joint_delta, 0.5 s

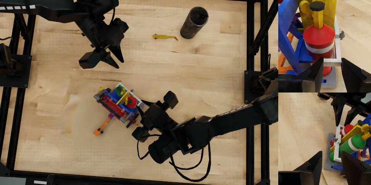R joints 21 98 66 -29 46 27, -18 -57 148, 56 55 -62, 83 -44 35, 24. L joints 33 116 65 -7 55 52, 107 25 74, -53 -69 -50, -80 60 0, 21. Camera 148 21 756, -12 -1 -99, -7 100 0

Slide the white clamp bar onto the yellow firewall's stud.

R476410413575440466499 L501503505495500505513
